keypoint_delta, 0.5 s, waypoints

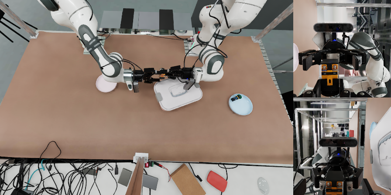R 91 632 357, 100 1 -3, -1 100 0, 89. L 113 632 386, -100 0 4, 0 -100 0, 32. Camera 933, 0 95 33, 100 0 0

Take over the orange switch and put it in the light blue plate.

R501502499500499500500499501 L667481460508597541518532532
